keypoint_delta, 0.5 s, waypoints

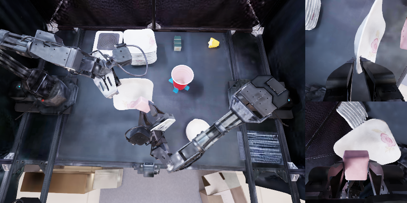R -31 591 200, -38 15 91, -67 63 -38, 35. L -131 561 282, 31 93 20, 45 4 -89, 8. Camera 805, -1 94 35, 100 1 0

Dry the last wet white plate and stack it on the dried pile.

R475497516473523486522479513 L501479496531480524537482509
